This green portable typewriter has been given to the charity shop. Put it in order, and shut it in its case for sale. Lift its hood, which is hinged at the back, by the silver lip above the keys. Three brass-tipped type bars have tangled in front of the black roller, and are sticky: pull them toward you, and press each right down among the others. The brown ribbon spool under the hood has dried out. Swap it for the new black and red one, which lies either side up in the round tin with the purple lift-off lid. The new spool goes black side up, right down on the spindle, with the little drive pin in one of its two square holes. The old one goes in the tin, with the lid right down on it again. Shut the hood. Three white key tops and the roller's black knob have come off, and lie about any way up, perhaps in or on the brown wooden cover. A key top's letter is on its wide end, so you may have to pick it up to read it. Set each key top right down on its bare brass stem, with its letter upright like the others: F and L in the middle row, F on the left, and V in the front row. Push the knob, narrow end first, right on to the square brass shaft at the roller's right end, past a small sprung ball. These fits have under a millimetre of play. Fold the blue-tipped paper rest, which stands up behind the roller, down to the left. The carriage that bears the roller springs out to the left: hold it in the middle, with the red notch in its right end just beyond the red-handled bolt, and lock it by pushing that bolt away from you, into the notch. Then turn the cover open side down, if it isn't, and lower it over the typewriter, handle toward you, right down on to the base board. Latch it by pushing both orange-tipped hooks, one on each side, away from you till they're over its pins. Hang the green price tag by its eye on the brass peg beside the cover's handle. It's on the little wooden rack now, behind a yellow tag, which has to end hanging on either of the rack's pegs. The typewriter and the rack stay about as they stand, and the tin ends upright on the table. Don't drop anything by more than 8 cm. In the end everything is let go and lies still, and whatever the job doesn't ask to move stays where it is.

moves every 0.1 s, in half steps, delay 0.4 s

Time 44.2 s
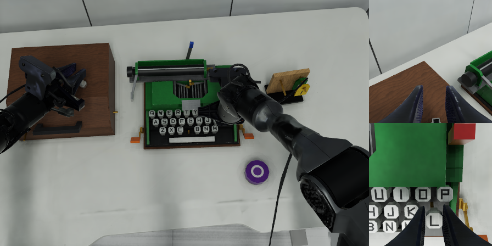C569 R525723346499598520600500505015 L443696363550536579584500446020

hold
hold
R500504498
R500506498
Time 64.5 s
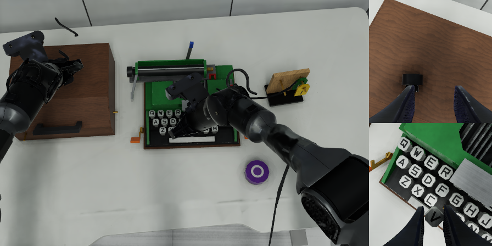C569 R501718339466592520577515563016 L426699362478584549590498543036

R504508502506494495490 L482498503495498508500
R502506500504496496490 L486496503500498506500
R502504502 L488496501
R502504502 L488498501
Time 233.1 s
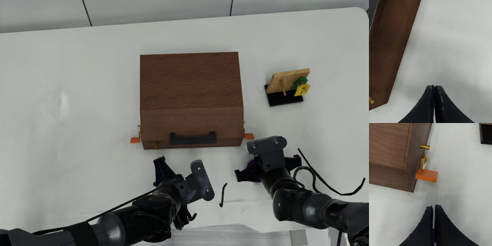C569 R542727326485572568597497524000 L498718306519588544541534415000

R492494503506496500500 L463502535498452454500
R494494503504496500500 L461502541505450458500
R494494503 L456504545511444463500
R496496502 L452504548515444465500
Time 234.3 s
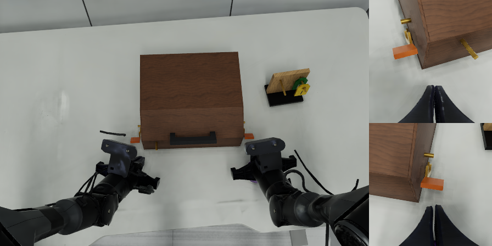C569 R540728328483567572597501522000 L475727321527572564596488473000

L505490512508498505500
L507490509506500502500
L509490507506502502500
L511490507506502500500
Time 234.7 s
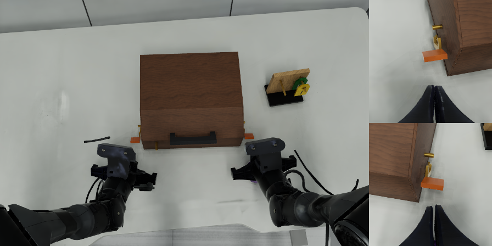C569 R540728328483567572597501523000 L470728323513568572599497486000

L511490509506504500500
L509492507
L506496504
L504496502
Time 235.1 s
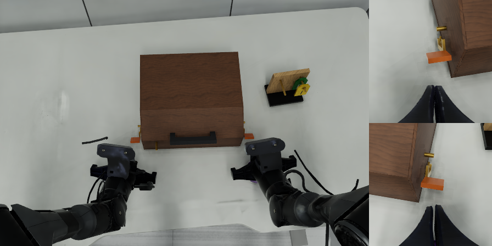C569 R540728328483567572597501523000 L470727323511568573599498487000

L504498500
hold
R499502514 L501502514
R500506528 L498506528
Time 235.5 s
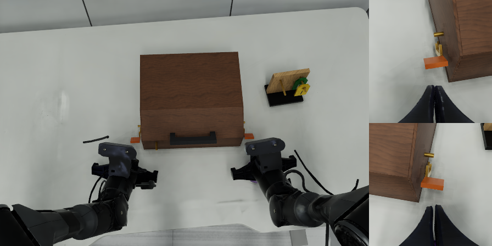C569 R540728328483567572597501523000 L471727324511566574599498487000

R497498538 L495498536
R497490542 L493492536
R497482540 L493486532
R499478538 L495482534
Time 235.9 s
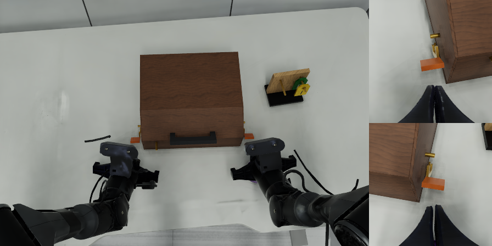C569 R540728329482567572597501523000 L472726325512566574599499485000

R499474540 L493482532
R499472540506500500500 L494482528
R499476536506502500500 L492484523
R498478530506502500500 L493486517498494496500
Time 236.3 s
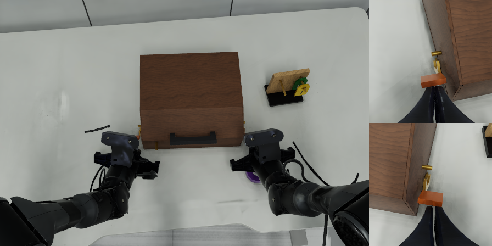C569 R540728333483569571597501523000 L472725331512566574599500484000

R498478530506502500500 L493488517498494496500
R500480530506502500500 L493488517498496496500
R499480534506502500500 L492488519
R500482530 L493490517
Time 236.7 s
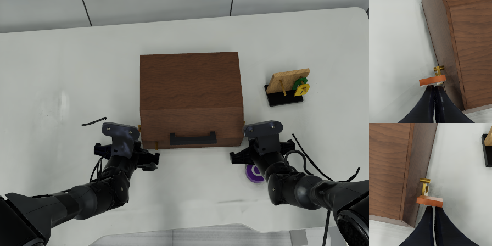C569 R540726337482569570597501523000 L472724334512566574599501483000

R500486524 L493492511
R503488518 L493494507
R503490516 L493494507
R503490516 L493494507
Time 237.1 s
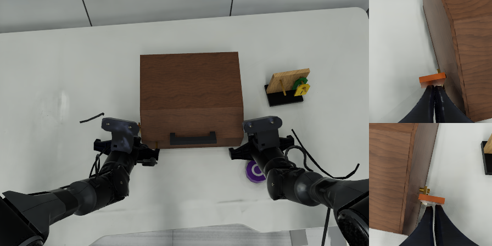C569 R539725339483569571597501523000 L472723337512567574599500484000

R501490516 L493494507
R501492512 L493492507
R501494508 L496492506
R501494508 L496492506
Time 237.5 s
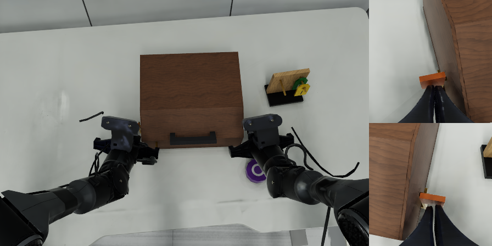C569 R539724340483568571597501523000 L472723337512567573599500484000

R501494508 L496492506
R501494508 L496492506
R502494506 L496494506
R502494506 L496494506
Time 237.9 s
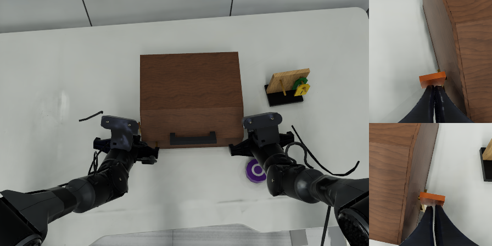C569 R539724341483568571597501523000 L472723337513568573599499484000

R502494506 L496494506
R502496506 L496494506
R502496506 L496494506
R502496506 L496494506
R502496506 L496496504
R500496506 L498496504
R500496504 L498496504
R500496504 L498496502
R500496504 L498496502
R500496504 L498498502
R500496504
R500496504 L500496502
R500496504 L500498502
R500496502
R500496502
R500496502
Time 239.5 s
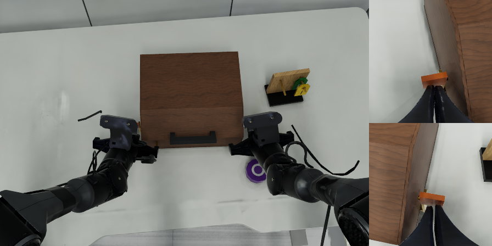C569 R539724341483568571597501523000 L471723337512567573599498484000

R511484487 L491486485
R522472472 L483472468
R542456449500500500533 L464470449502510500517
R556456428496498500533 L456486428498520502517
R559482417488496495540 L455518410490534503528
R555506414483494493522 L459532408488542503518
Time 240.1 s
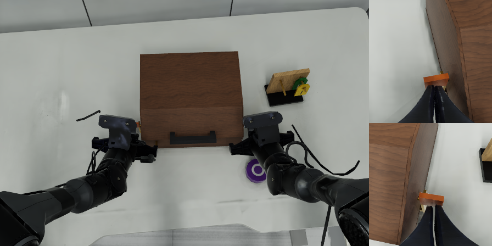C569 R540723341483567572597501522000 L470720338512566575599498486000

R549526444483496491500 L461538409486544503525
R545538470487498489496 L465542407482544505518
R543556510493500487495 L463544409481540507509
R547566538499502490500 L461546411481538508500
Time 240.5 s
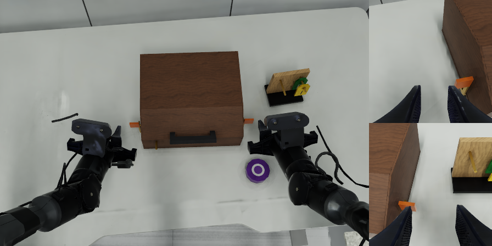C569 R549709338485560579598501518044 L459710333515557581598500481028

R551572560500500496500 L466548419481532508500
R550566574502496502500 L474546430481526508500
R541562566497490508500 L483546442481518507500
R532558551495488510500 L486544449479512506500
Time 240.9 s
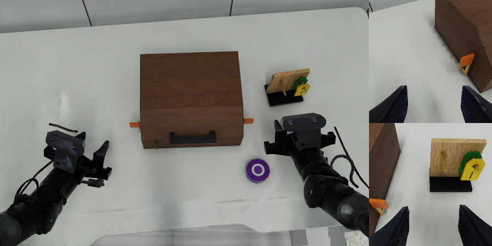C569 R559710340491558581599494515045 L451708325531554578593501463049

R518554528489488511500 L491546457479506508500
R509550511487490509500 L495546461479502508500
R500544496485492507500 L495548465479500508500
R495542488484494505500 L493548465479500508500
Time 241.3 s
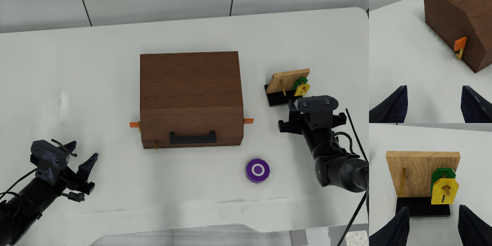C569 R570716356492551586599494513045 L447708320541553574587501451049

R492540479484494503500 L493548465479500508500
R490538475484496501500 L495548465479500508500
R490538473482496501500 L494542471483500509500
R490536473482498499500 L496532480485500507500
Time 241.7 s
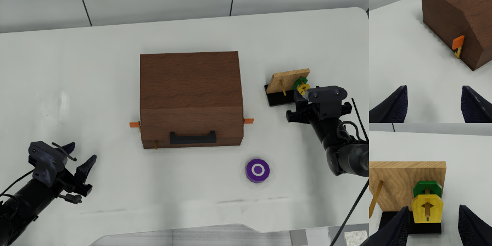C569 R573718362487548587599499516045 L447708319542553574586501450049

R490536473482498499500 L497522488492500505500
R490538471482498499500 L498514494494500503500
R492536473484498499500 L500508496
R494528477488498499500
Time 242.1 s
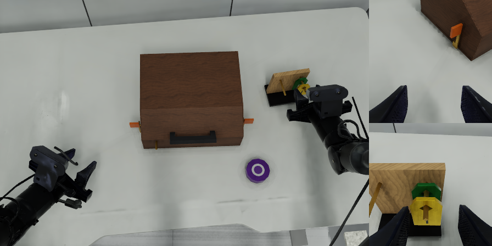C569 R573718363485548587599500517045 L446712316541558571587500450049

R493518485492498499500
R495508492
R496502498
hold
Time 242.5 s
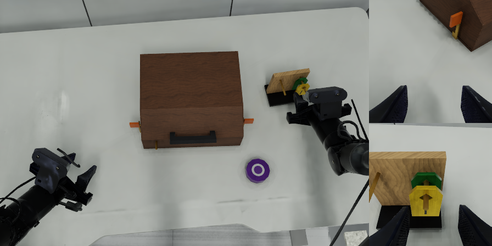C569 R573721361486552584599500517045 L446714314540561569587500450049

hold
hold
R495500508
R493500513
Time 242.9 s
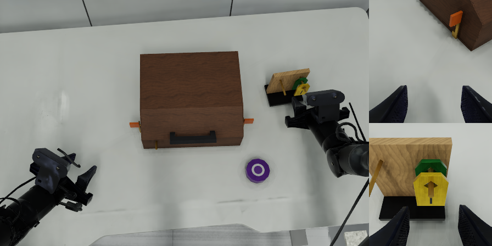C569 R573723360485554583598500518045 L446714314540561569586500450049

R492500519500498502500
R496496522
R500494524
R498494524
R498496526
R498496520
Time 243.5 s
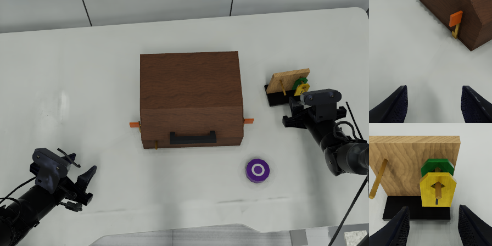C569 R571724360484555582598501519045 L446714314540561569586500450049

R501496514
R503494510
R503494510502502500495
R503494510502502500495
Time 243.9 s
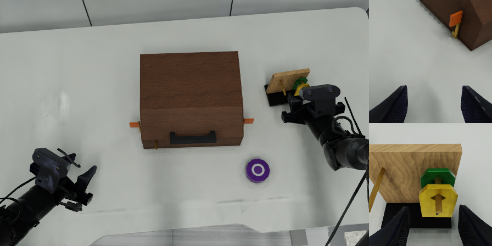C569 R571724363483555582598501519045 L446714314540561569586500450049

R503494506502502500490
R502496504502502500490
R502498502500500500490
R500498502500500498490
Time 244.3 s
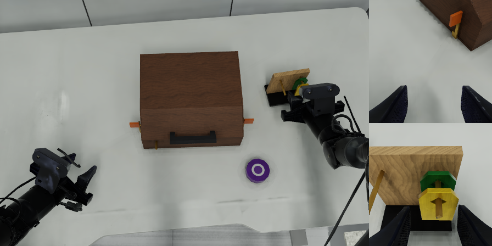C569 R570724364483555582598501519042 L446714314540561569586500450049

R500500500500500498490
R500500500500500500495
R500500500500500500495
R500500500500500500495
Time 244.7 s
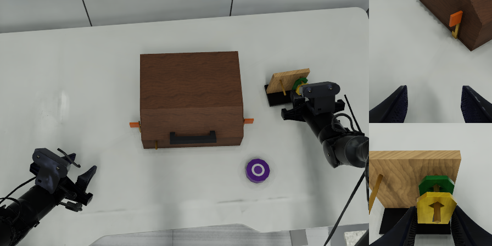C569 R571723364484555582598501519031 L446714314540561569586500450049

R500500500500500500505
hold
hold
R503496486
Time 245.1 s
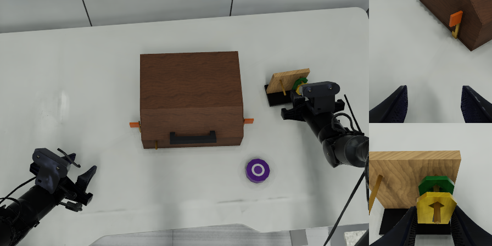C569 R571724364484555582598501518031 L446714314540561569586500450049

R506492472502500500500
R510492457
R510490447
R507492462
R504492480
R481492492
R464490495
R456492494
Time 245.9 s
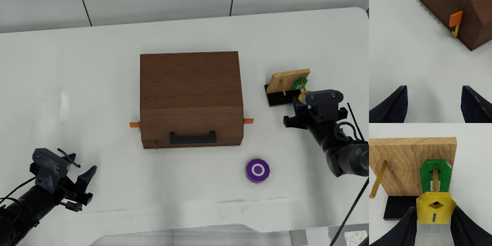C569 R572723358484555582598502518031 L446714314540561569586500450049

R468492497
R476492496
R478492496
R478492496
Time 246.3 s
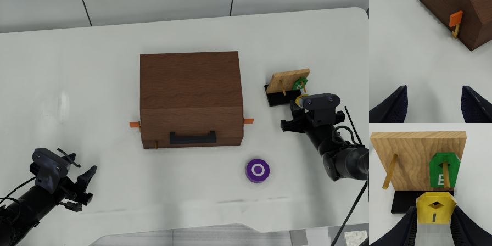C569 R569723357484555582598502519031 L446714314540561569586500450049

R480492496
R482492497
R482494497
R482494497
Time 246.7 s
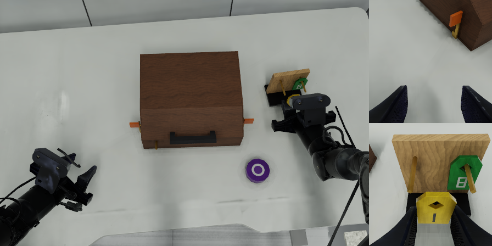C569 R564723357484555582598502519031 L446714314540561569586500450049

R486494497
R494494498
R498496496
R500496498
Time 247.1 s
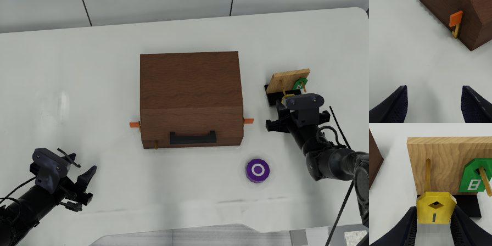C569 R561723357484555582598501519031 L446714314540561569586500450049

R500496498
R500496498
R500496498
R500496496
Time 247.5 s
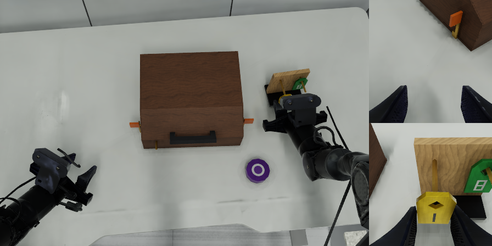C569 R559723357484555582598501518031 L446714314540561569586500450049

R500496498
hold
hold
hold
hold
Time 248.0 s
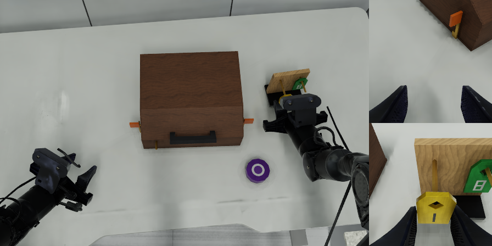C569 R560722357484555582598501518031 L446714314540561569586500450049

R498500504
R497502508
R497502508
R499502508
R499502508
R499502508
R499502508
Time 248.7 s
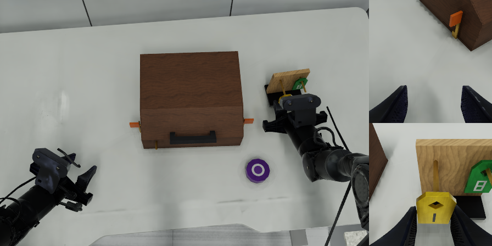C569 R559722357484554582598501519031 L446714314540561569586500450049

R499502508
R500502506
hold
hold
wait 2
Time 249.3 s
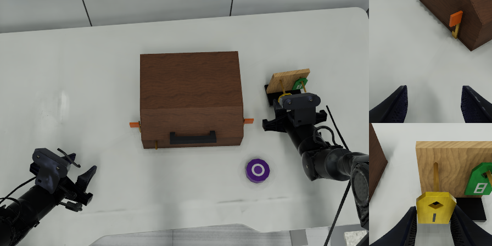C569 R559722357484554583598501519031 L446714314540561569586500450049

hold
R500500504
R500500506
R499502510
R497504510
R500504506
R500504500
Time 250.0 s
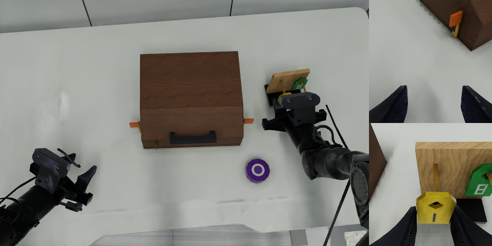C569 R559722358484554583598501519031 L446714314540561569586500450049

R500506496
R500506496
R500504496
R500504496
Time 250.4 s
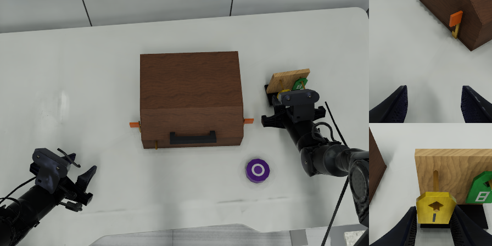C569 R559722360484553583598501519030 L446714314540561569586500450049

R500504498
hold
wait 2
R500500506
R499500514
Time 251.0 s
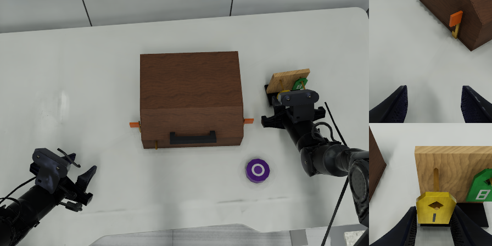C569 R559723359484554583598501519030 L446714314540561569586500450049

R499500516
R497500516
R497500516
R497500518
R499502512
R500506506
R500504502500500500514
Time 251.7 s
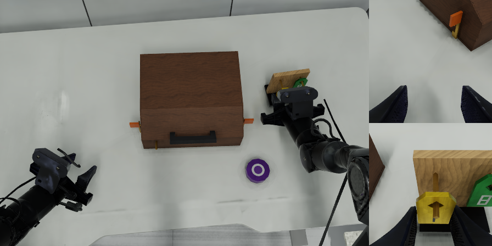C569 R559723362484554582598501519030 L446714314540561569586500450049

R500500504502500500514
R500500504502500500509
R500498504
R500496504
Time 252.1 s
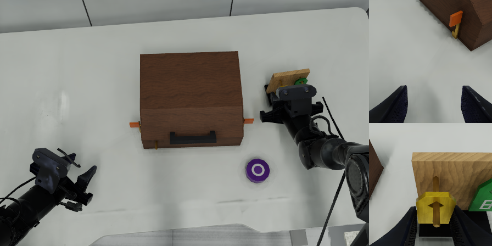C569 R558724363484555582598501519033 L446714314540561569586500450049

R500494504
R500494504
R500496504
hold
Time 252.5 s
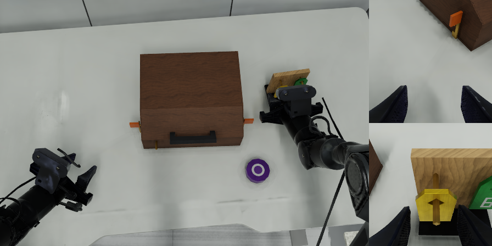C569 R558724363484555582598501518043 L446714314540561569586500450049

hold
hold
hold
R504496480
R509494463
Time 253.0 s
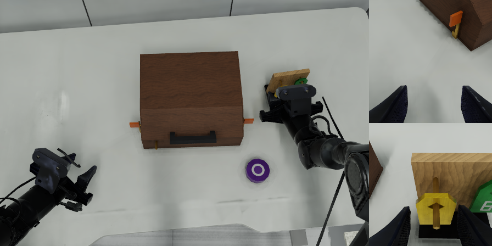C569 R558724363484554583598501519043 L446714314540561569586500450049

R513492443
R517490435498500502500
R530500450496496504500
R541510467494494505500
R543512493490496505500
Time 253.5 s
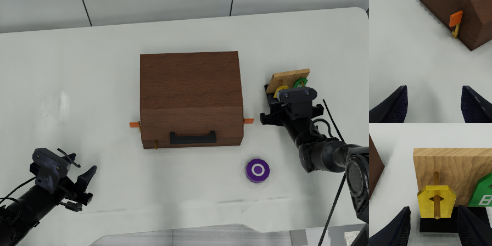C569 R559724360484554582598501519043 L446714314540561569586500450049

R539510509488498503500
R534504529484502499500
R531502541482506495500
R523502536483506493500
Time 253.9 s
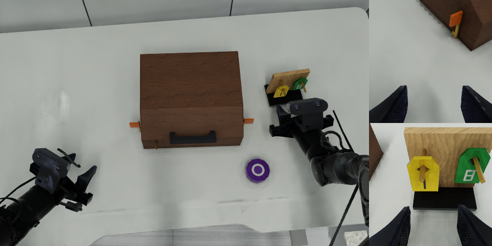C569 R564723354482555581598502520043 L446714314540561569586500450049

R520504526485506493500
R515508513488504495500
R512510505490504497500
R506510500492504499500
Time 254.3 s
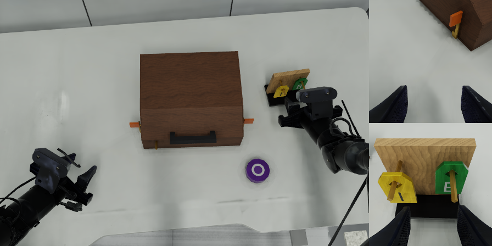C569 R568723360483560578598502520043 L446714314540561569586500450049

R504508496494502500500
R502508494
R502506494
R502506494
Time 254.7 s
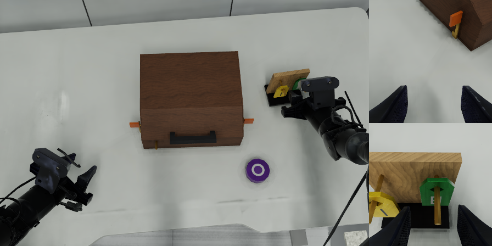C569 R571722363486563576598500518043 L446714314540561569586500450049

R502506496
R502504498
hold
hold
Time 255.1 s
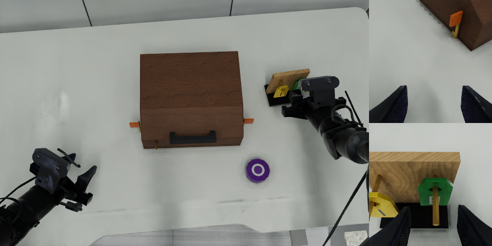C569 R571723363487564576598500517043 L446714314540561569586500450049

hold
hold
R499500510
R497502516
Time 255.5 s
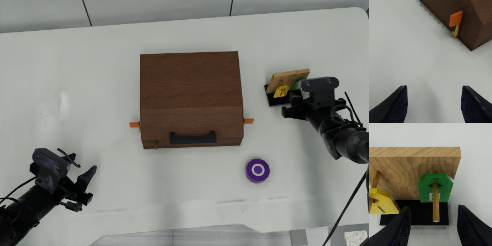C569 R571723363487565575599500517043 L446714314540561569586500450049

R497502518
R497502516
R495502516
R495502516
R495500518
R495500512
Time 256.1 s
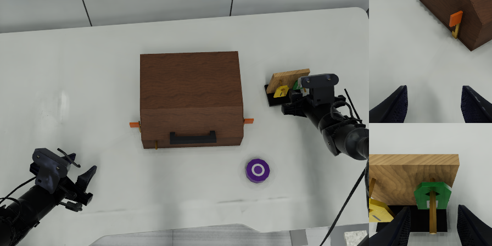C569 R571724365487565575599500517043 L446714314540561569586500450049

R496500506
R494500502
R496500500500498502495
R496500500500498502495
